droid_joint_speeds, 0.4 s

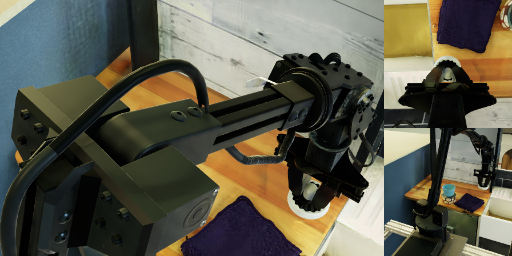R joints -14 21 7 1 62 -11, 347 -84 82, 0 0 -100, 8 100 0, 13. Camera 9 -150 595, 52 34 -79, 54 -84 0

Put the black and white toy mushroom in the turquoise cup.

[0.47, -0.55, 0.48, 0.02, 0.04, 0.48, 1.00]
